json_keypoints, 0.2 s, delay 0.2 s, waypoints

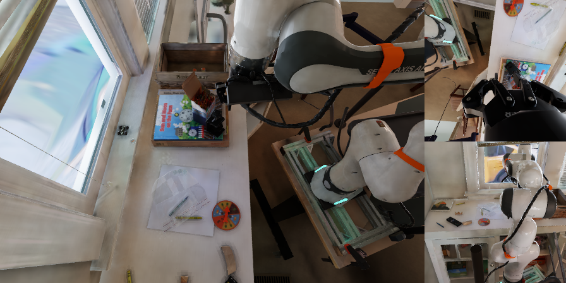R 362 -265 246, 1 -4 -100, 97 -23 2, 48. Camera 555 57 744, -15 -42 -89, -94 33 0
{"arm": {"points": [360.7, -261.0, 365.9, 328.9, -257.6, 245.3, 395.3, -273.2, 246.7]}}

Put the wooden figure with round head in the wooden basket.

{"arm": {"points": [405.4, -135.0, 345.1, 375.1, -132.7, 224.2, 440.1, -150.3, 226.4]}}
